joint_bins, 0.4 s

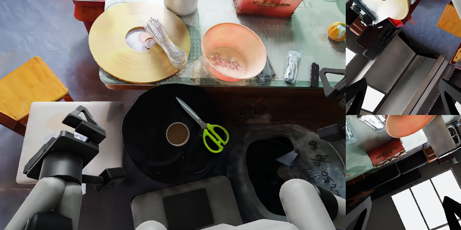R joints 27 69 111 -138 16 -41 -87, 312 -291 322, 88 -5 -47, 28 86 42, 89. L joints 37 69 118 -139 18 -28 -82, 315 291 303, 86 2 -50, -36 73 -58, 90. Camera 150 173 719, 34 -18 -92, -22 -97 11

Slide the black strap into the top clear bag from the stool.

149 135 130 131 119 185 135 252 136 130 114 128 122 171 126 253
